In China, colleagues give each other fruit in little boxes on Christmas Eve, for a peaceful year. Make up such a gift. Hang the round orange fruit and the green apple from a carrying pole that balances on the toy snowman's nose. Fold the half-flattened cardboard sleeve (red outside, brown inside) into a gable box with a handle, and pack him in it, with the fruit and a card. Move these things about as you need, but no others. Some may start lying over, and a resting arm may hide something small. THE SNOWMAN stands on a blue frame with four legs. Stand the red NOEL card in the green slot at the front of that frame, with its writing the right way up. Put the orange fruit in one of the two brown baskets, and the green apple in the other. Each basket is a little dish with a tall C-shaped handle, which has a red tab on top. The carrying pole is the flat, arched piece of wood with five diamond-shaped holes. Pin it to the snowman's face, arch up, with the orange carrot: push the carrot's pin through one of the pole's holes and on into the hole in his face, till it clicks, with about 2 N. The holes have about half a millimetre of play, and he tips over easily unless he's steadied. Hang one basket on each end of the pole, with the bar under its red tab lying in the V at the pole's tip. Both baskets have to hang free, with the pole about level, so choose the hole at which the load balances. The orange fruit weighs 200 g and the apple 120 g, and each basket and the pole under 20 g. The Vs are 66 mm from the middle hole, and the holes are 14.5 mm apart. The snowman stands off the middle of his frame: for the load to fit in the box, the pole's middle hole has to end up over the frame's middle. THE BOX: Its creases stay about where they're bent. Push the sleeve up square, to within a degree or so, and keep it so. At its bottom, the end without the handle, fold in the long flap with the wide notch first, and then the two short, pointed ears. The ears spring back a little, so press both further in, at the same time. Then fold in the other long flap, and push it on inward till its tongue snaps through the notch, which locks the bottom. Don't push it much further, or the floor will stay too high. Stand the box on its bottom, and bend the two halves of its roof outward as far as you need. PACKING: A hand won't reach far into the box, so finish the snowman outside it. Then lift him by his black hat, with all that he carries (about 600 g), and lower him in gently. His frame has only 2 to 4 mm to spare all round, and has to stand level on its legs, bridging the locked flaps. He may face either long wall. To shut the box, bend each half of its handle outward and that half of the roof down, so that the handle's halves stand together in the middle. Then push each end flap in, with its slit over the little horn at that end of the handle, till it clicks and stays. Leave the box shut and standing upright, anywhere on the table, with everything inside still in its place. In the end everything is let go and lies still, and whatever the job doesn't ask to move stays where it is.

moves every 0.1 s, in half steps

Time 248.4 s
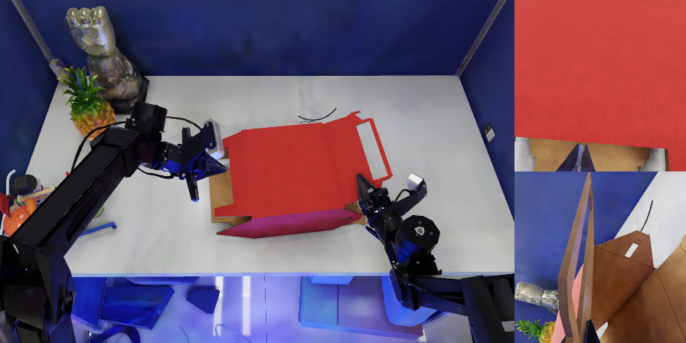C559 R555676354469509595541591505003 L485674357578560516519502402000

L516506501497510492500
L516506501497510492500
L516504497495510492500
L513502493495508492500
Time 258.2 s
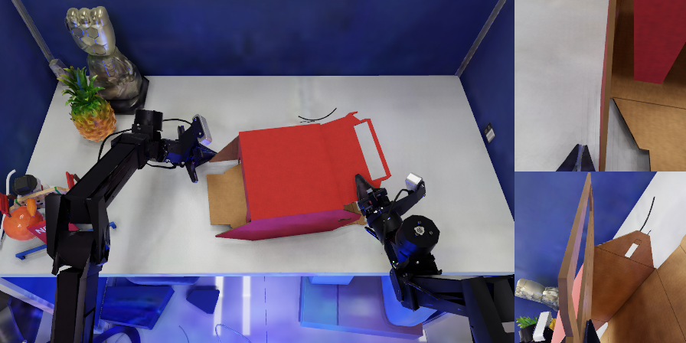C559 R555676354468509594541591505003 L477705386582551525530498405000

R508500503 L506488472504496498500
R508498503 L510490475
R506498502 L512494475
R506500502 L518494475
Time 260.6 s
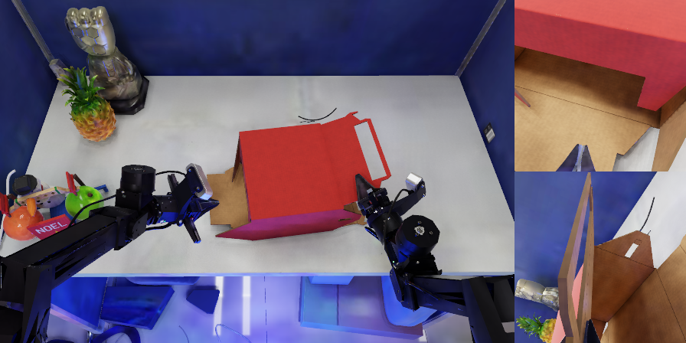C559 R555676354468509594541591505003 L480691345579550537543499410000

R506500502 L508496444502488500500
R506498502 L507498452500490500500
R506498502 L507498452500488500500
R506498502 L506502446500488502500
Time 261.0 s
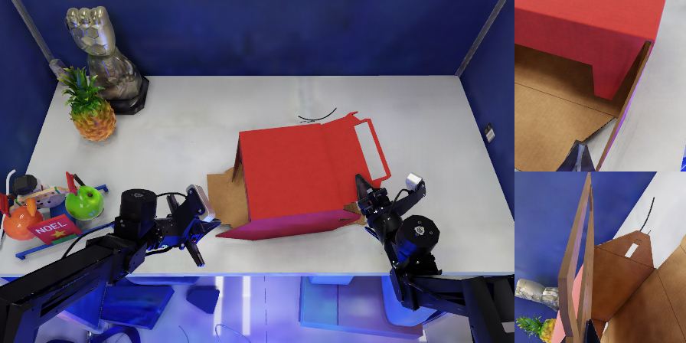C559 R555676354468509594541591505003 L482691332577550540546499411000

R506500502 L507502456500490502500
R506500502 L503518478502490500500
R506498502 L503532488502490500500
R506498502 L502528494500492502500
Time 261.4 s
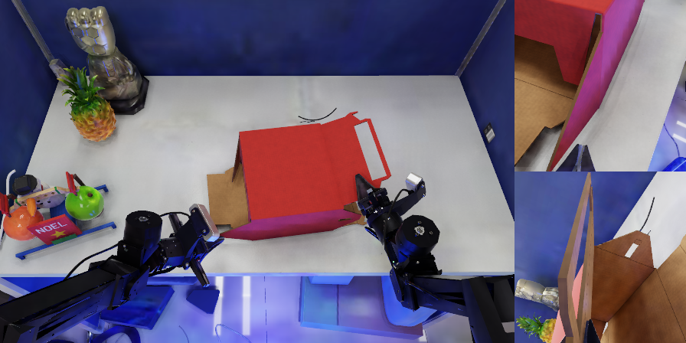C559 R555676354468509594541591505003 L484695326576550542549499413000

R506500502 L502524504502494502500
R506500502 L501524510
R506498502 L499526510
R506498502 L499520510
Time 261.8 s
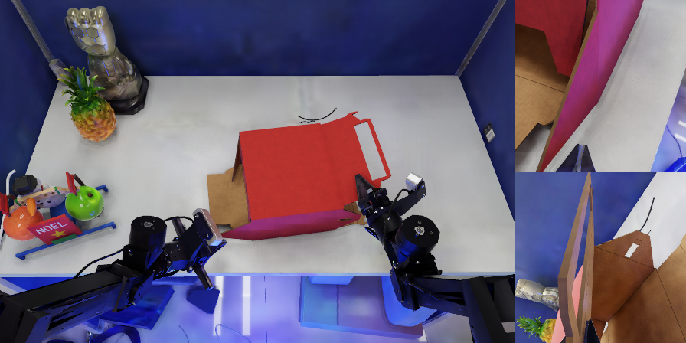C559 R555676354468509594541591505003 L484698326576550542549500413000

R506500502 L497520508
R506500502 L497520508
R506498502 L499518508
R506498502 L499516508
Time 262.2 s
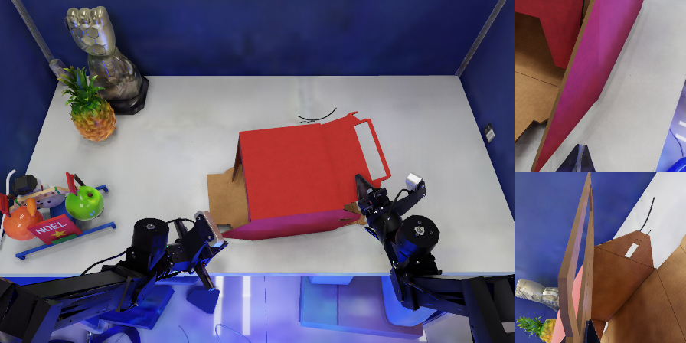C559 R555676354468509594541591505003 L485701326576550542549500413000

R506500502 L498512506
R506500502 L496508506
R506498502 L496506506
R506498502 L496506506
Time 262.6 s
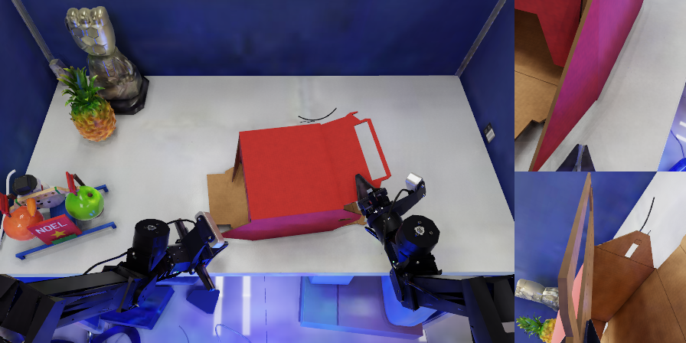C559 R555676354468509594541591505003 L485702326576549543549500413000

R506500502 L496506506
R506500502 L496506506
R506498502 L496506506
R506498502 L498504504
R506500502
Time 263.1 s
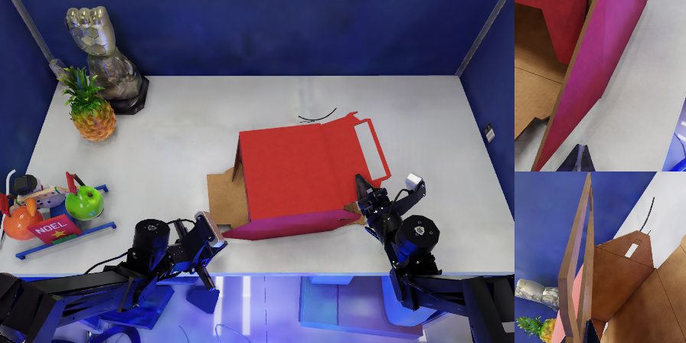C559 R555676354468509594541591505003 L485703327575550544550500414000

R506500502
R506500502
R506498502
R506498502
R504500502
R504500500 L501500516
R506498502 L504502530
R506498502 L503500538
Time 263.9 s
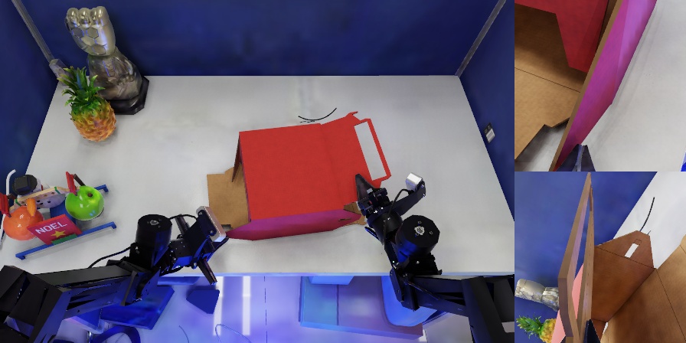C559 R555676354468509594541591505003 L485703331574550545551500414000

R504500500 L504498536
L508496537
R504498502 L512496537
L516498533
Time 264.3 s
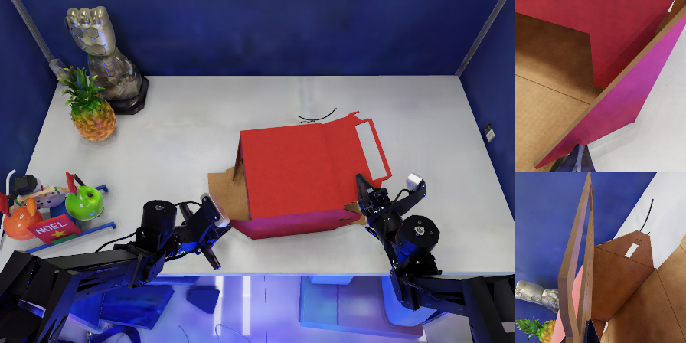C559 R555676354469509595541591505003 L487703338574550544551500414000

L520498531
L526496528
L530496526
L533496520
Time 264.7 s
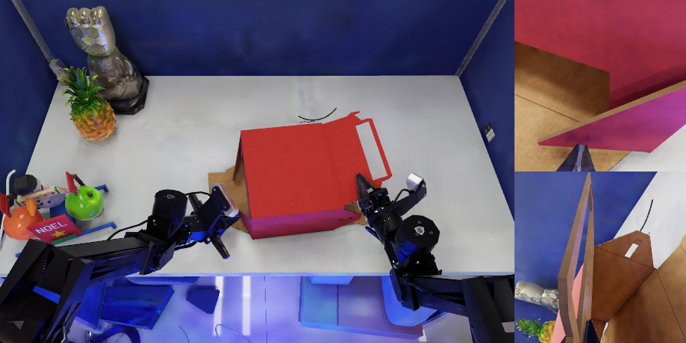C559 R556676354470509595541591505003 L491703343574550544551500414000

L535496518
L509496513500508498500
R496500498 L479496509500514496500
L461496507502516496500
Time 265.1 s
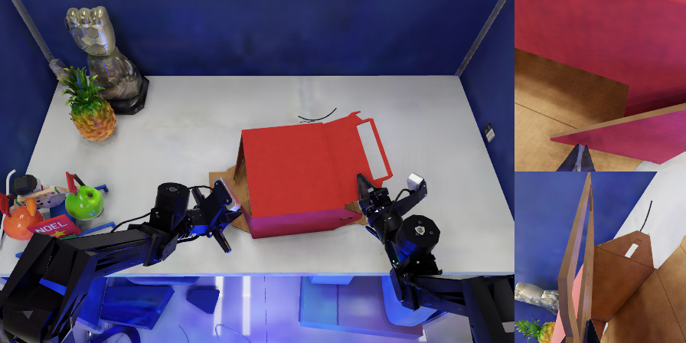C559 R556676354470509595541591505003 L492703346576550542549499413000

L462498505502518496500
L469498510502522496514
L473498516502526494510
L481500521502528494526
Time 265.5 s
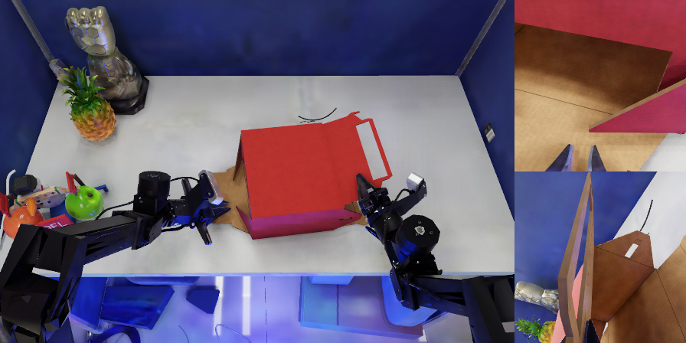C559 R555676354469509595541591505003 L484703350582547533538500407015

L489500519502528496520
L493500516500526496511
L498498504500518496500
L498498502498514496521
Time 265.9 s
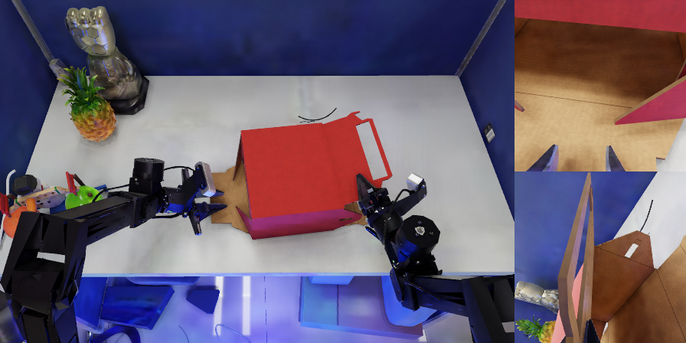C559 R555676354469509595541591505003 L483703354586545524526500404034

L498496506500514496521
L495496508500514496511
L496496506498514496500
L498496506498514496500
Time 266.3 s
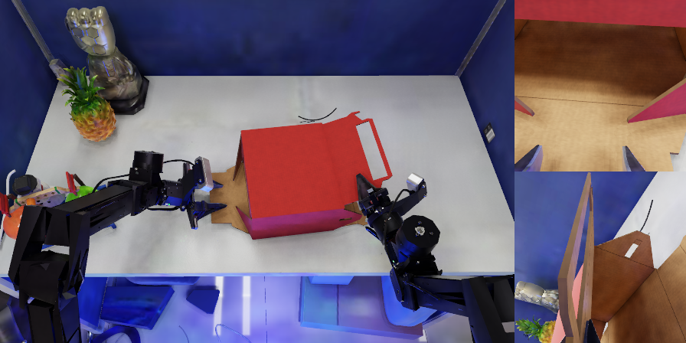C559 R555676354469509595541591505003 L482703357588544519521500402050

L498496504500514496500
L496496500500510496500
L498494496498506496500
L502492494498504496500
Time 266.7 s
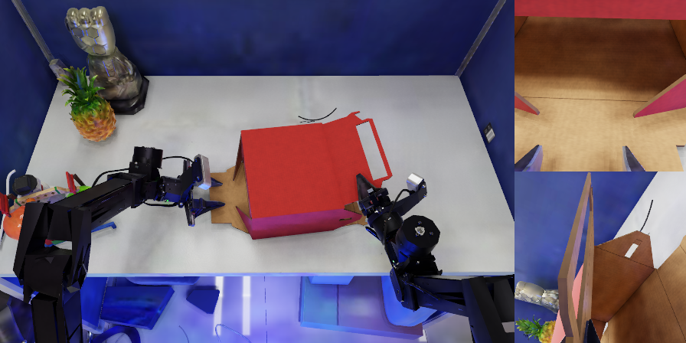C559 R555676354469509595541591505003 L481704358589544515516500401050

L502492494
L502492494
L502492494
L502492494
L502492494
L502494496
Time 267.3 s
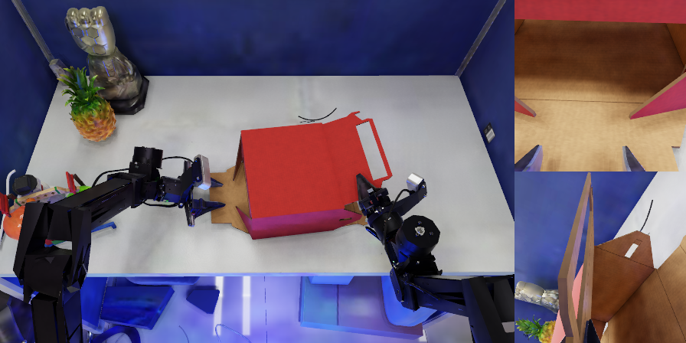C559 R555676354469509595541591505003 L482703358589543513515499401050

L500496500
hold
hold
hold
hold
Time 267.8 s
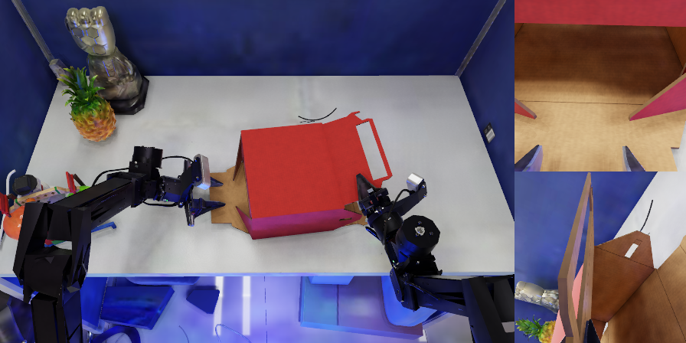C559 R555676354469509595541591505003 L482703358590542513515499401050

L500498500500500500540
L500500500500500500540
L518500503500502500525
L534500508500502500506
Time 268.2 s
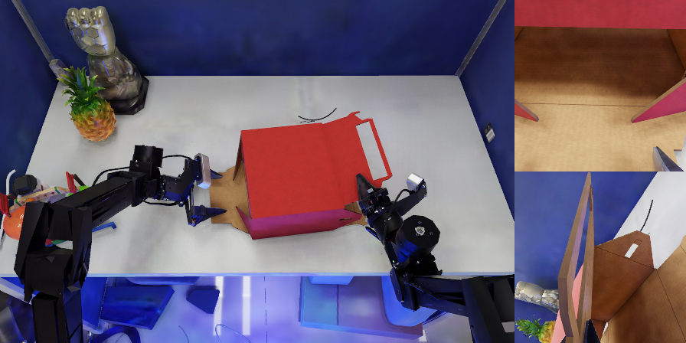C559 R555676354469509595541591505003 L483703358590542513514500401088

L543502509
L543504511
L535504512
L529504512
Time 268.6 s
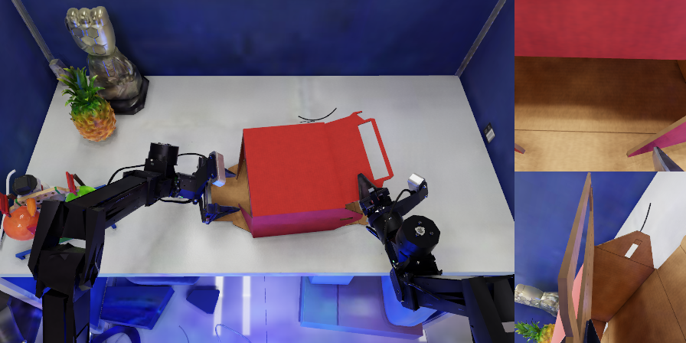C559 R556676354471509595541591504003 L490703359590542511513499401088

R496500500 L530504508
R494500498 L530504508
R494498498 L530502506
R494500498 L530500506502500502500
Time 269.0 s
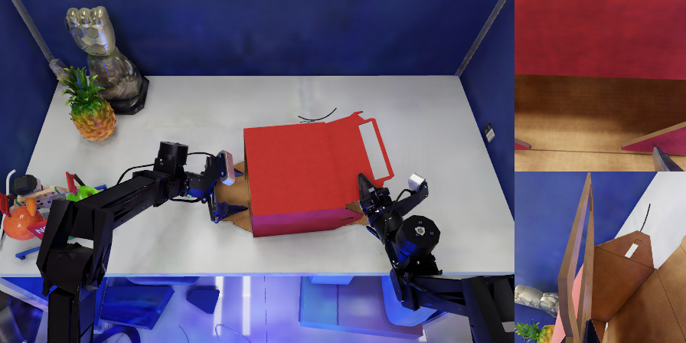C559 R556676355471509595541591504003 L494703360590542512513499401088

R494500498 L500500502
R494500498 L466498498
R494500498 L444498494
L438492494
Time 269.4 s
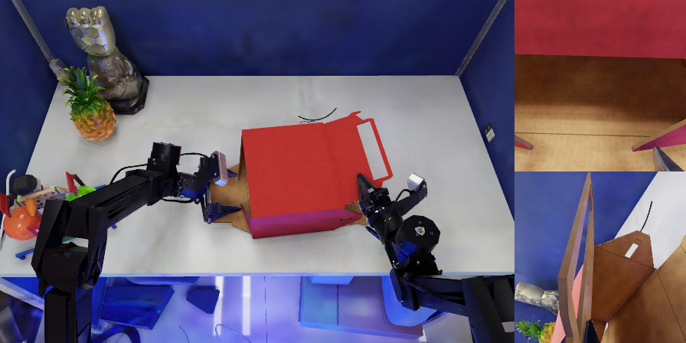C559 R556676354470509595541591505003 L489704360590543512514499401088

L438490492502500500486
L435492488500502502486
L433492487500502504470
L437494488502502504477
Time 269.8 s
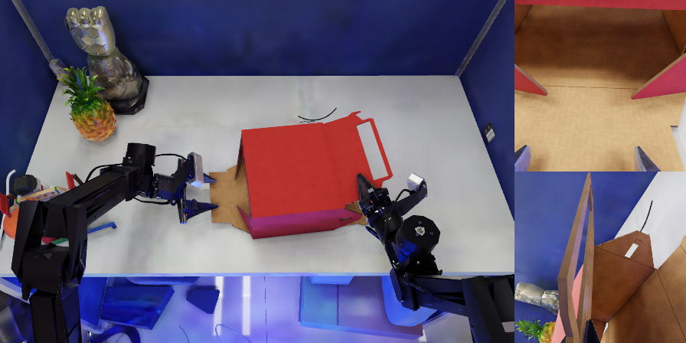C559 R556676354470509595541591505003 L477703358589544512514498401065

L455492491502502502488
L466498492502502502483
L472504494502502502484
L476506494502502502491
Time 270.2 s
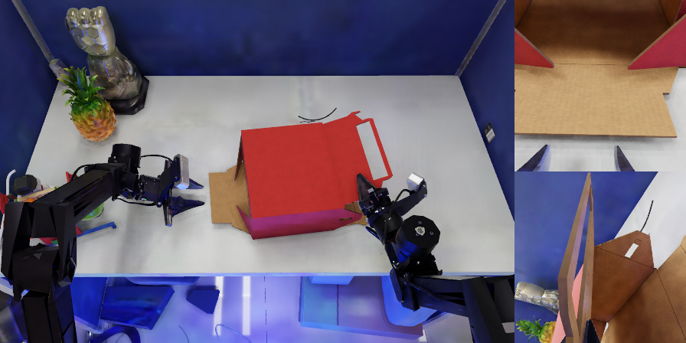C559 R555676354469509595541591505003 L469704357588546512513499401039

L484504497
L494510496500500500492
L502514496498500498492
L502518498
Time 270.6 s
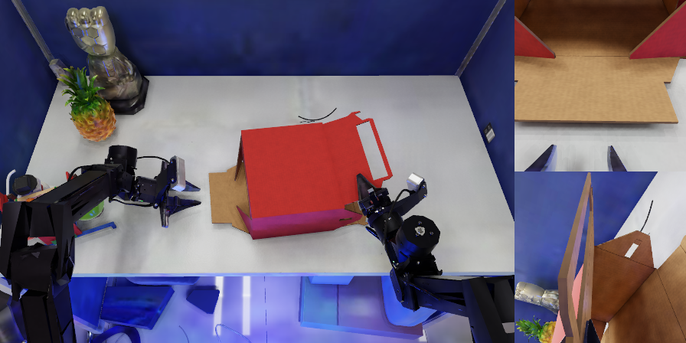C559 R555676354469509595541591505003 L467705357588546512513500401031

L502518498
L502516498
L502516498
L502512496
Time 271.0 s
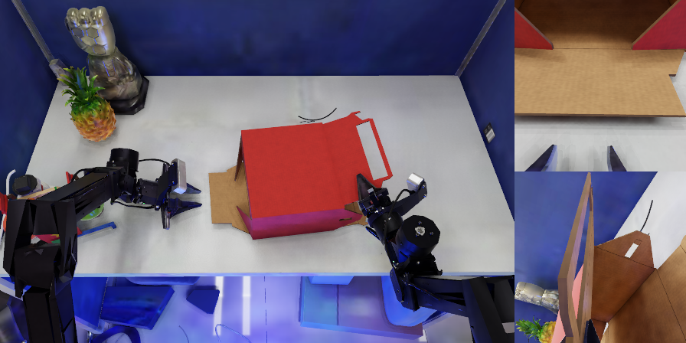C559 R555676354469509595541591505003 L468708357588545512513500401031

L502506496
hold
hold
hold
hold
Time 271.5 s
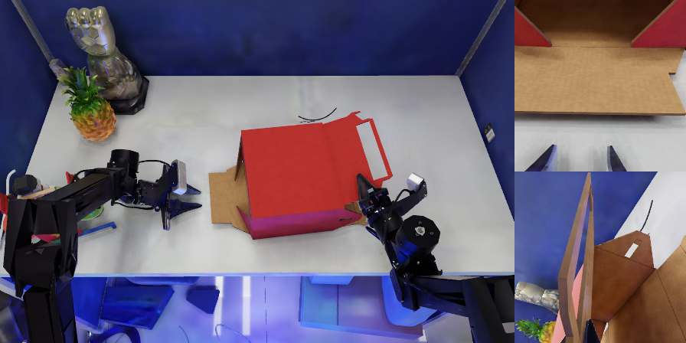C559 R555676354469509595541591505003 L468709357588545512513500401031

hold
hold
L510506501
L520512501
L530510502
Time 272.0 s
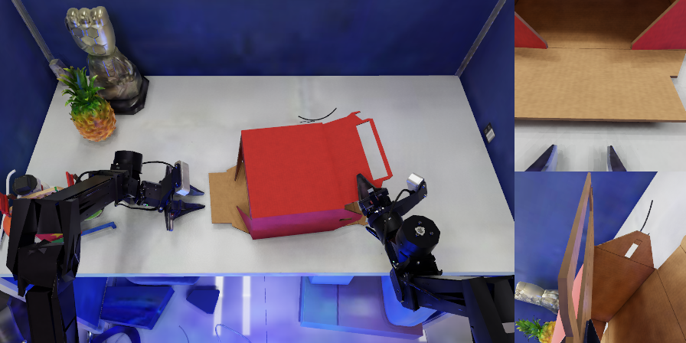C559 R555676354469509595541591505003 L470710357589545511513499401031

L530504504
L528500506
L528502508
L524488508
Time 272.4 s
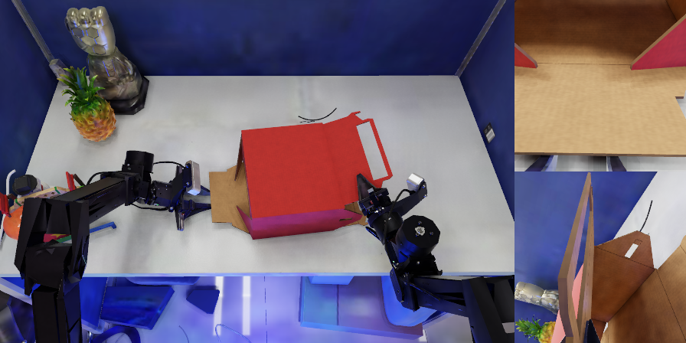C559 R555676354470509595541591505003 L476710357589544511513498401031

L524474508
L520460507
L517448509
L522450507
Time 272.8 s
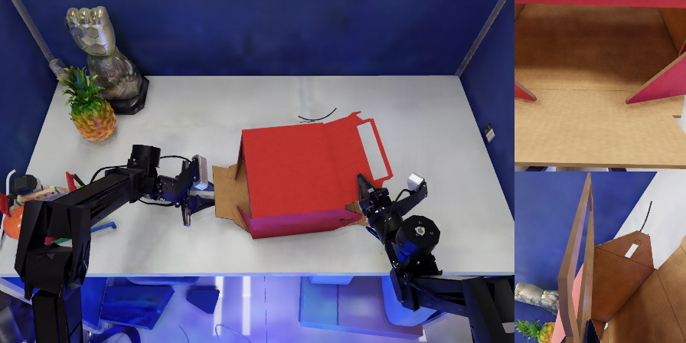C559 R556676354470509595541591505003 L480704357589544511513498401031

L523454510
L527458510
R496500500 L536456508
R494500500 L546458505
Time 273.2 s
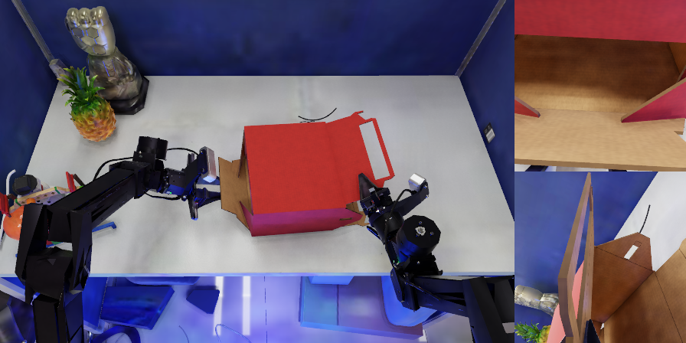C559 R556676355471509595542591504003 L484699359588546511514498401031

R492500499 L550460505
R492500499 L544468507
R494500500 L540472509
R494500500 L538476509506502498500
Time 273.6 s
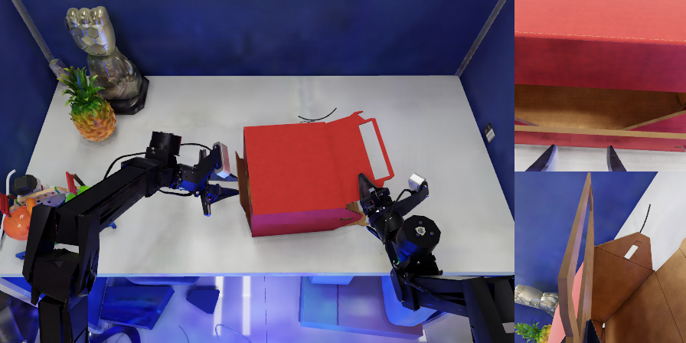C559 R556676355471509595542591504003 L492695359588547511514497401031

R494500500 L536480508506502498500
R494500500 L524488508
R492500499 L520492507
R492500499 L520492507
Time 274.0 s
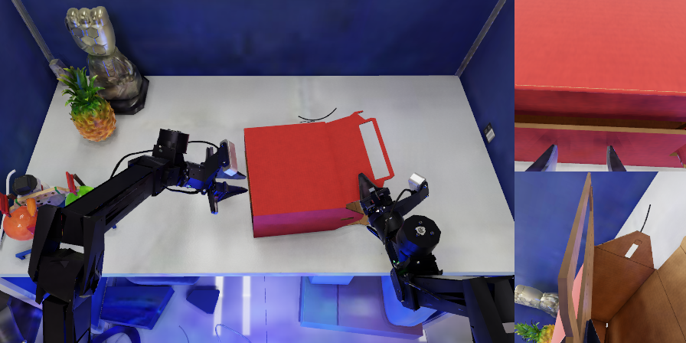C559 R556676355471509595542591504003 L495694360588546510513497401031

R494502498 L524494508
R494502498 L522494507
R492500497 L524496506
R490500497 L526496504
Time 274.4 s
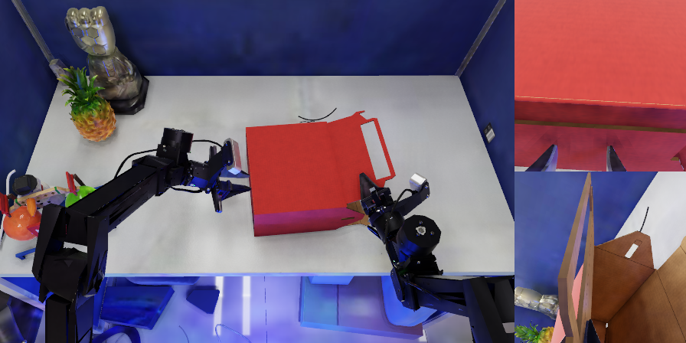C559 R557676355472509596542591504003 L497694361588546511514498401031

R488500497 L526496502
R486500497500494500498 L522496499
R486500497500492500498 L518496499
R486500497500492500498 L516496499
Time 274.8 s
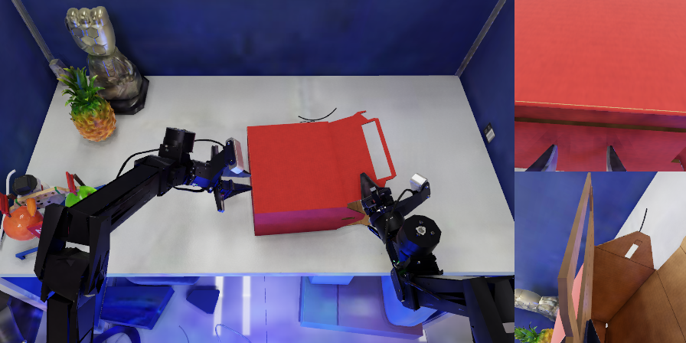C559 R558676355473509596542591503003 L498694361588546512514498401031

R484500497500492500498 L516496497
R484500495500492500498 L516496497
R484500495500492500498 L516496497
R484500497500492500498 L516496497
R484500497500492500498 L516496499
R484500495500492500498 L516496497
R484500495500492500498 L514496497
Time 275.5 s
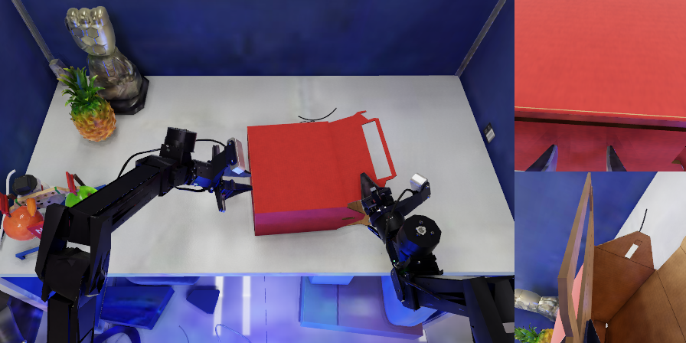C559 R558676355473509596542591503003 L499694361588546512514499401031

R484500495500492500498 L512496497
R484500497500492500498 L512496497
R484500495500492500498 L512496497
R484500495500492500498 L510496499
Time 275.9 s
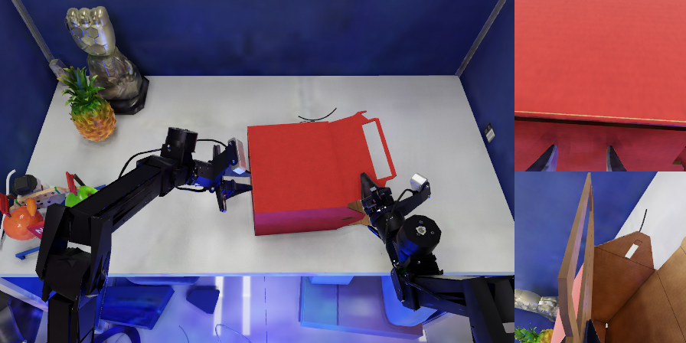C559 R558676355473509596542591503003 L499694361588546512514499401031

R484500495500492500498 L508496497
R484500495500492502498 L506496496
R484500495500492502498 L504496498
R484500497500492502498 L504496498
R484500495500492502498 L504496496
R484500495500492502498 L504496496
R484500497500492502498 L504498496
R484500495500492502498 L504496498
R484500495500492502498 L504496498
R484500497500492502498 L504496496
R484500495500492502498 L504496496
R484500495500492502498 L508498499
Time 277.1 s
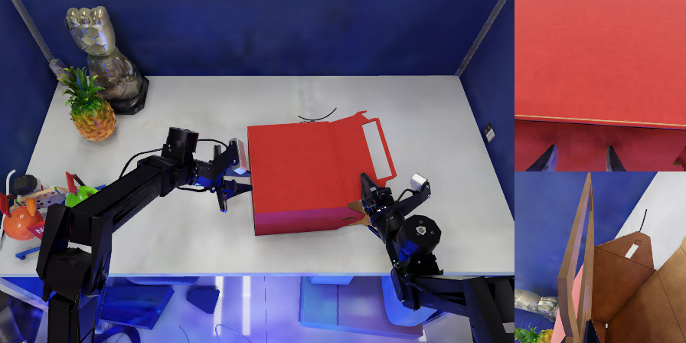C559 R558676355473509596542591503003 L500694361588546512514500401031

R484500497500492502498 L510498499
R484500495500492502498 L510498499
R486500495500492500498 L506498498
R488500497500494500498
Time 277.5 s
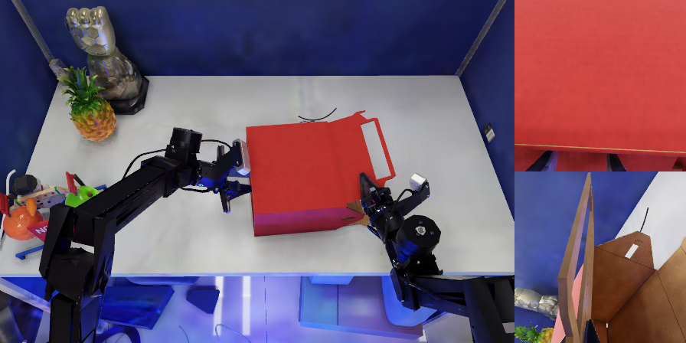C559 R557676355472509596542591504003 L501694361588546512513500401031

R488500497500494500498 L496498502
R488502497500494500498 L496498502
R488500497500494500498
R488500497500494500498
R488500497500494500498 L498498502
R488500497500494500498 L498498502
R488500497500494500498
R488502497500494500498
R490502497500494502498
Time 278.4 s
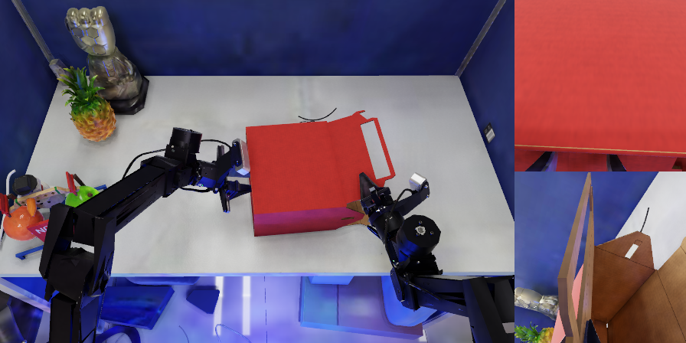C559 R557676355472509596542591504003 L501694361588546511513500401031

R490502497
R490502495
R492500495
R492500495
R492502495
R492502497
R492502495
R492502495
R492502497
R492502497 L478498499
R492502495 L456498495
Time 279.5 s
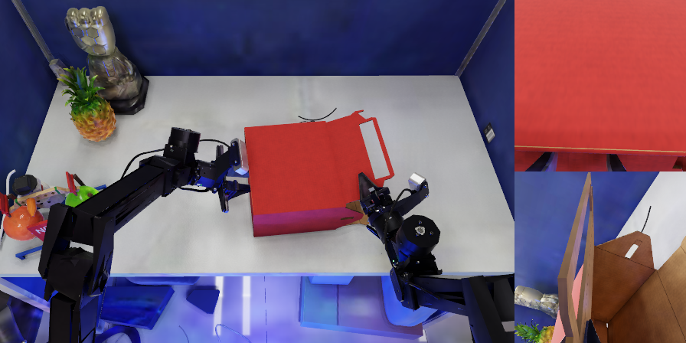C559 R556676355470508595542591505003 L500694361589545511512499401031

R494502498 L442500494
L438498494
R514502503498508500498 L442498494
R522502505498512500498 L450498493
